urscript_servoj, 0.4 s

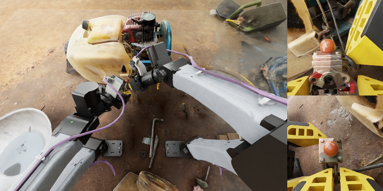R joints 27 90 63 -30 -43 -2, 279 60 161, 4 79 -62, 68 -47 -56, 4. L joints -13 45 22 -7 17 13, 264 101 146, 74 -46 -49, -55 -83 -5, 52. Camera 57 2 557, 39 0 -92, 1 -100 0
servoj([0.4719, 1.5775, 1.0966, -0.5173, -0.7521, -0.0302]) # right
rq_move(245) # right
servoj([-0.2251, 0.7896, 0.3762, -0.1217, 0.2916, 0.2233]) # left
rq_move(113) # left

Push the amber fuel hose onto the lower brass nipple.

servoj([0.4626, 1.5580, 1.0647, -0.4971, -0.7603, -0.0419]) # right
rq_move(255) # right
servoj([-0.1917, 0.8071, 0.3813, -0.1193, 0.3353, 0.2509]) # left
rq_move(142) # left
